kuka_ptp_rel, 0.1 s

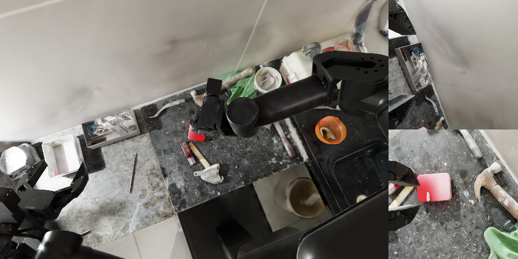R joints -72 -18 105 -99 -162 -27 -69, 364 22 99, 0 1 -100, -51 -86 -1, 35. L joints 3 7 47 -129 -30 46 -91, 380 436 283, 76 -33 -57, -39 -92 0, 103. Camera 216 131 894, 20 -10 -97, -34 -94 2

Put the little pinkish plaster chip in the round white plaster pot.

R: PTP_REL {A1 0.87, A2 0.74, A3 0.61, A4 2.72, A5 0.17, A6 1.52, A7 1.45}
R: GRIP(34.4)
